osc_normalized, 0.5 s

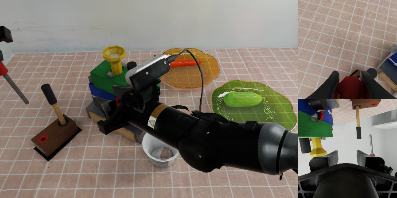R 327 110 221, 64 74 -20, -74 66 9, 42. L 354 321 308, 65 9 -75, 24 -97 9, 19. Camera 13 19 529, 70 1 -71, -1 -100 -3

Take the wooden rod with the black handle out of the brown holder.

[0.032, 0.329, -0.338, 0.075, -0.164, -0.003, 0.17, -0.078, 0.223, -0.037, 0.156, -0.093, 0.121, 1.00]
